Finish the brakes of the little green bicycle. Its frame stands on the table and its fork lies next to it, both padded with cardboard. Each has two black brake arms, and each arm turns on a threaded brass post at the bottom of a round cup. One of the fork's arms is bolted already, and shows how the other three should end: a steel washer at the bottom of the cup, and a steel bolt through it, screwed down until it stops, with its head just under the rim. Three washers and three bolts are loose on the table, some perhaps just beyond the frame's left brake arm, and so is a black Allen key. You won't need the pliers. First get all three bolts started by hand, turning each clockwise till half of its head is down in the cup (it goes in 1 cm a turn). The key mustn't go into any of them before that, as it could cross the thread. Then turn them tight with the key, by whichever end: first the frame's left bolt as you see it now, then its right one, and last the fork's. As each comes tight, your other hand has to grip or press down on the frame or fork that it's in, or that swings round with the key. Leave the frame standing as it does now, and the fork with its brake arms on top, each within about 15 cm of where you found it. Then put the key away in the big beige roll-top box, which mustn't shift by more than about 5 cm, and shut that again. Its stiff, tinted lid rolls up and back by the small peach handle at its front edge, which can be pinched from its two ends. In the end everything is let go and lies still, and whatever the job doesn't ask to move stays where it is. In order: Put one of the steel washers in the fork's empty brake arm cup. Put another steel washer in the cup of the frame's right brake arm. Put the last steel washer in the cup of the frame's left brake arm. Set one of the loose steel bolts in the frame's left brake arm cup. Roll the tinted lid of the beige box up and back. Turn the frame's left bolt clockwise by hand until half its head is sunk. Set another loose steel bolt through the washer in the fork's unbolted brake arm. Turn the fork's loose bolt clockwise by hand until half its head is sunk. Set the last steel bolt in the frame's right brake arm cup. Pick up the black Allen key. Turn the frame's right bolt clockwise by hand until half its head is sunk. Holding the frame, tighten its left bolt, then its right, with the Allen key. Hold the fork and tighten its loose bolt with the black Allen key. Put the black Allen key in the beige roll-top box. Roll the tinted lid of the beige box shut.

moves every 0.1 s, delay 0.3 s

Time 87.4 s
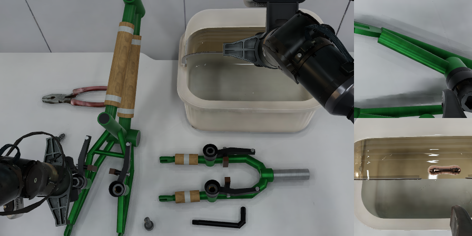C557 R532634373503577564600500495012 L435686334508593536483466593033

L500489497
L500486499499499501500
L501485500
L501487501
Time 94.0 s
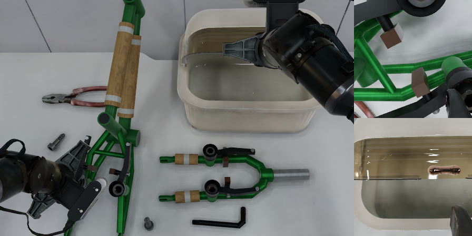C557 R532634373503577564600500495012 L435687334506594533441531426031

L501499502
L501499502
hold
L500491498
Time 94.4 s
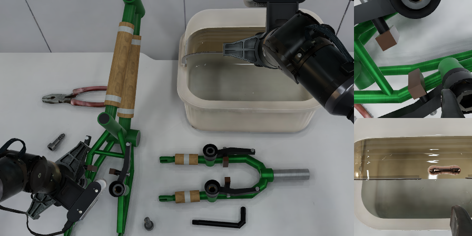C557 R532634373503577564600500495012 L435687334506594532440529426035

L499483494
L499484495
L499489498
L500494500
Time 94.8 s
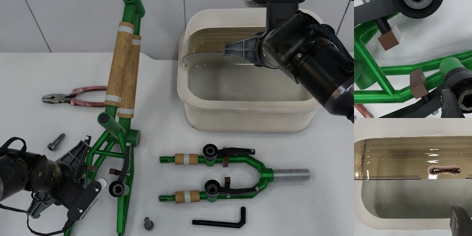C557 R532634373503577564600500495012 L435686334506595532440529426035

L500495501
L500495501
L500495501
L500496501
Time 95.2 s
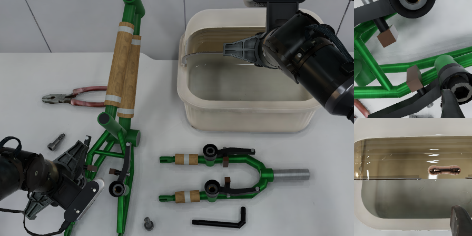C557 R532634373503577564600500495012 L434684332506595531440528425035

hold
hold
hold
hold
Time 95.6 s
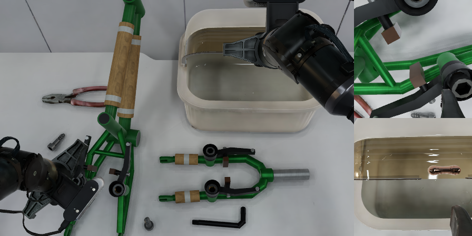C557 R532634373503577564600500495012 L434683333506594532440529426035

L500501500
hold
L500501500499484494500
L500501500498469488500
L500501500497457484500
L500501500497452482500
L499501500497451482500
L499501500497450482500
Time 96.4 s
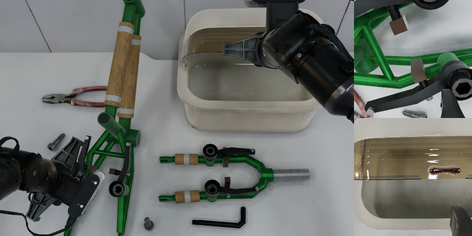C557 R532634373503577564600500495012 L435683333506594532456532416035

L500507503498466488495
L502512506499481493495
L503515507500493497500
L502513506
